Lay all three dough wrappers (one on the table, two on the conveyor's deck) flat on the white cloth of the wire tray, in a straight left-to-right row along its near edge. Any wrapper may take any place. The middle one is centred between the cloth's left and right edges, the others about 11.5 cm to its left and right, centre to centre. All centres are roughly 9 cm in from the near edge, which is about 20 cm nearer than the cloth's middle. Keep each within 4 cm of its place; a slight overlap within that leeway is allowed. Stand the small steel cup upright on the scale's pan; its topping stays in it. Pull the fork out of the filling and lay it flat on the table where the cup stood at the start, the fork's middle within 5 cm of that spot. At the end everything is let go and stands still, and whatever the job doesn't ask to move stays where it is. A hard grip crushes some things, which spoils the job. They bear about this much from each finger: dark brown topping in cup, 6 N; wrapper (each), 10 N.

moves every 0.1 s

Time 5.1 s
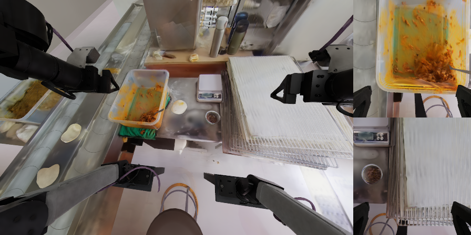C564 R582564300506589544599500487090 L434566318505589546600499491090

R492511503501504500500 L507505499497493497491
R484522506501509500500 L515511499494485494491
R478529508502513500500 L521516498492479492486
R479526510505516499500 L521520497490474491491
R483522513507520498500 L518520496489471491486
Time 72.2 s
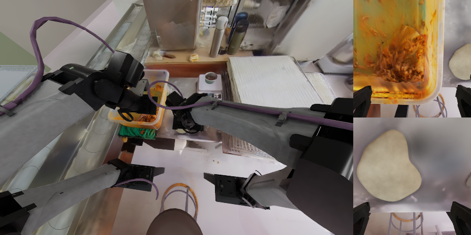C564 R509624301504599516599499488089 L462592312503593537599501489090

R486506510 L488494496502501497500
R486506509 L490493497502501497500
R487506509502500500500 L492493497502502497500
R488505509 L492494497502501497500
R488505509 L492494497502501497500
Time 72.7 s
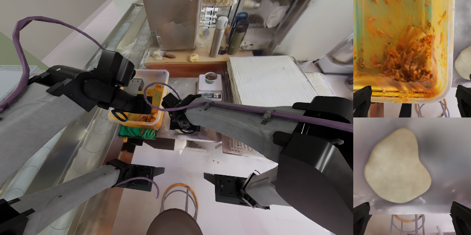C564 R505626302503599516599499488089 L458591312503592539599501489090

R488505509 L492493496502501497500
R490504508 L495494497502501497500
R493503508 L498495496502501497500
R495502508 L500496496501501496500
R496502509 L500496496501501496500
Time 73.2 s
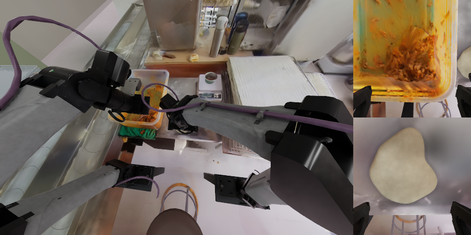C564 R503626302503599517599499488089 L456591312503592540599501488090

R496502508 L500496497501500496500
R496503508 L501496497501500497500
R498503506 L501496497
R499502504 L501498498
R500500502
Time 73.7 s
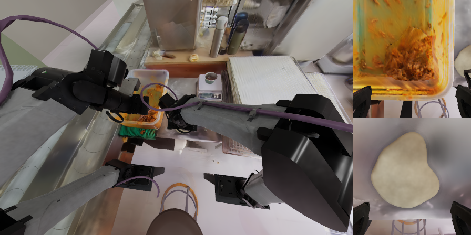C564 R502627303504598518599498488089 L456590311506591541599499488090

R500499502
hold
hold
R497512498
R495524495
R496533494
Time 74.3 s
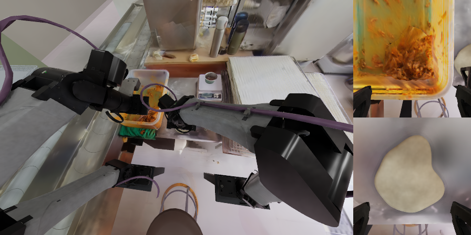C564 R501630304503598519599500487089 L456590311506591540599499488090

R499537492
R502527496
R502517500
R502508509
R505507515
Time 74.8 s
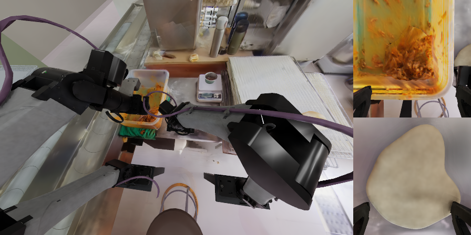C564 R500638304503598519599499487089 L456590311506591540599499488090

R505507514
R504505514
R503504507
R502505502499497499500
R503505500498497499495
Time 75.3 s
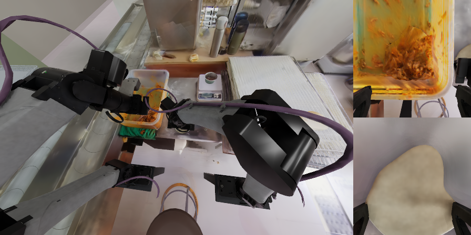C564 R501638308503598519599499487088 L456590311506591540599499488090

R503505499498497499495
R503505499498498499495
R503505498498498499495
R504505498498499499495
R504505498498499499495
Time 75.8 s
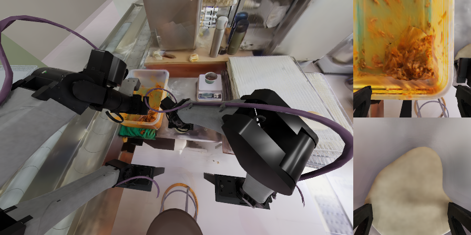C564 R500638309503598519599499488079 L456590311506591540599499488090

R503504498498499499495
R503504498498499499495
R503504498498499499495
R502504498499500500495
R502504498499500500495
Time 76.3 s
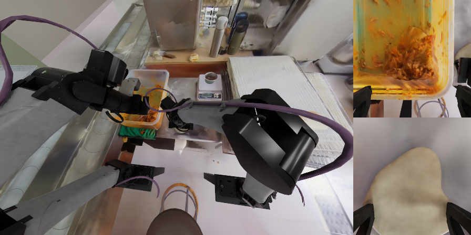C564 R500638309503598519599499489077 L456590311506591540599499488090

R502490498499500500509
R503477497
R502463498
R500450499
R495453501502500502500
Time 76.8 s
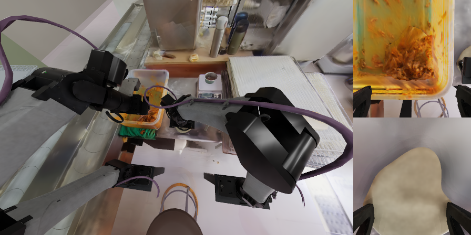C564 R502635308507599515599495489077 L456590311506591540599499488090

R494460501503500503500
R495470499503500503500
R496476499503500503500
R494476501504500504500
R493476502505500505500
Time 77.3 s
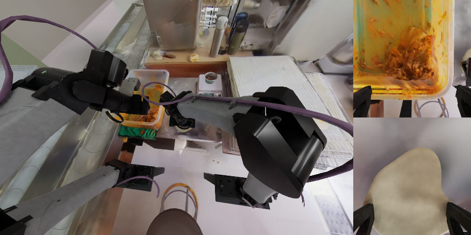C564 R503631308507599514599494489077 L456590311506591540599499488090

R493478503505500505500
R494483503504500504500
R496493502
R498500500
R499502499
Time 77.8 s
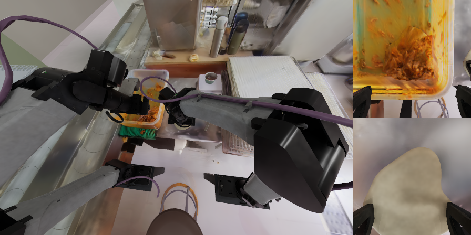C564 R501625309503598518599499488077 L456590311506591540599499488090

R499502499
R499502499
R499502499
R499502499
R499502499
R500502500
R500502500
R500502500
R513497499
R527492499500501500500
R539488497500502499500
R545482498
R544480499501501500500
R544483496
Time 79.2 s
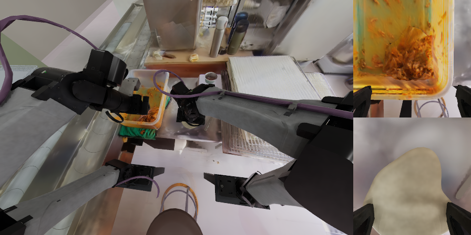C564 R514620309503598519599500484077 L456590311506591540599499488090

R545486494498499499500
R545487493498499498500
R544487493498498498500
R544487492498498498500
R544487491498498499500
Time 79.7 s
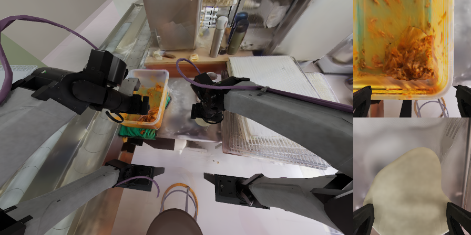C564 R531614309504598519598500480077 L456590311506591540599499488090

R543487491498498499500
R543488490498497499500
R542488490498497499500
R542489490497497499500
R542490490497497499500
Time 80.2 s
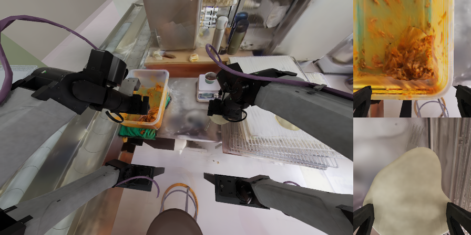C564 R548608309504598519597500477077 L456590311506591540599499488090

R541493490497497499500
R541494491498497499500
R541496491499496500500
R541499492499496500500
R541501491499496500500
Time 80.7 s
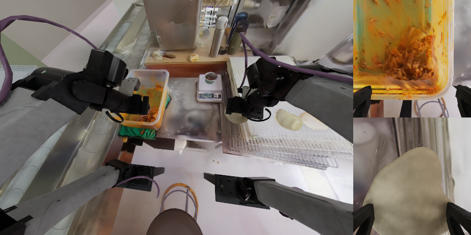C564 R565605308506598519597499474077 L456590311506591540599499488090

R539503492498496500500
R539503492498496500500
R539503493499496500500
R539502494499496500500
R539502496499497501500
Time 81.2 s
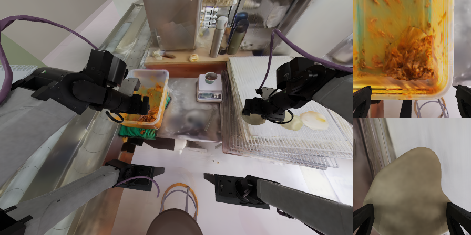C564 R583605305507598517596498471077 L456590311506591540599499488090

R537503498499496501500
R533502501500496501500
R526502501500495501500
R516507503501495501500
R510511503501496501500
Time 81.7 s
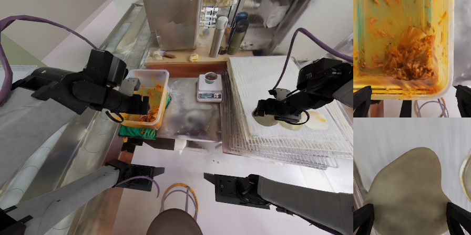C564 R594606305507598517596498471077 L456590311506591540599499488090

R506514503501496501500
R504517502500497501500
R504519499
R503519499
R503515498
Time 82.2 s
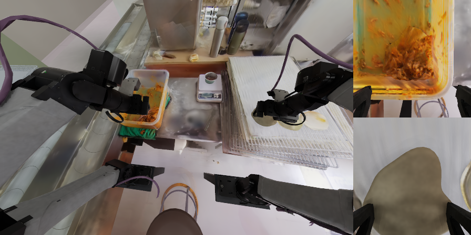C564 R596609306507598517596498473077 L456590311506591540599499488090

R502515499
R501516498
R500515498
R500512498
R501509498
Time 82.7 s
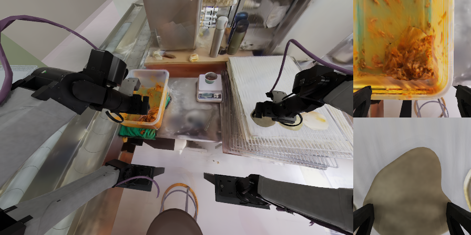C564 R596611306507598518596498473077 L456590311506591540599499488090

R501508498
R500509497
R500509497
R500508497
R499505499
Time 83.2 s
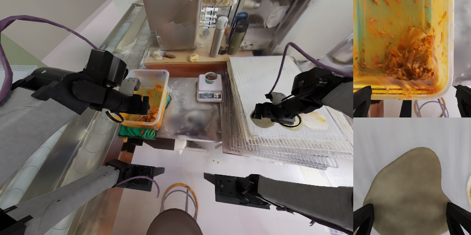C564 R596613305506598517597499474077 L456590311506591540599499488090

R500501500
hold
hold
hold
R500500499500501500514
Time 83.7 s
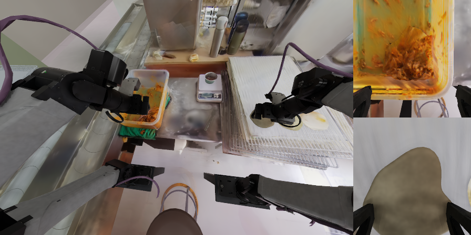C564 R596613305505598517597499475079 L456590311506591540599499488090

R500500499500501500513
R501485499500500500508
R502471499
R507459500503499500500
R512452501506497499500
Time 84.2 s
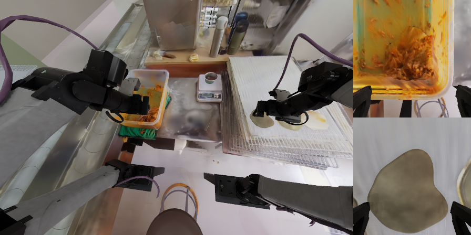C564 R598608306505598518597500474088 L456590311506591540599499488090

R517452498509494498500
R518451497511492497500
R519450498512491497500
R519449500513490497500
R519450501513489497500
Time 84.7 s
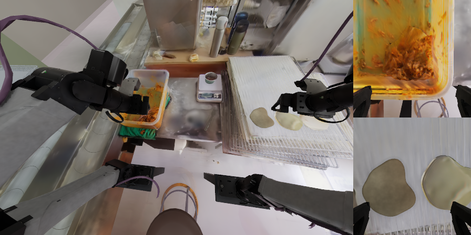C564 R608593305505595529598501479088 L456590311506591540599499488090

R517450500513488497500
R508463500510490497500
R500476501506492498500
R494488501503495500500
R494488502503496500500
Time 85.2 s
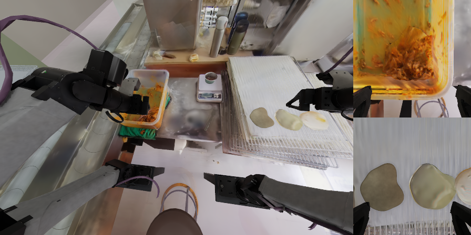C564 R612585304504593537599501486088 L456590311506591540599499488090

R495488503503497499500
R497488503503498499500
R498489502503499498500
R498491502
R498493501
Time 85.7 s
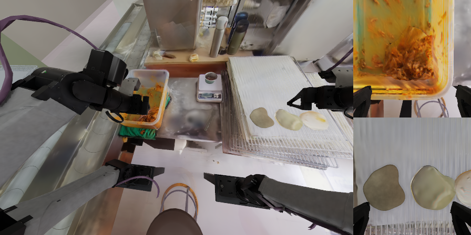C564 R612583304504592539599501488088 L456590311506591540599499488090

R498495501
R499498501
hold
hold
hold
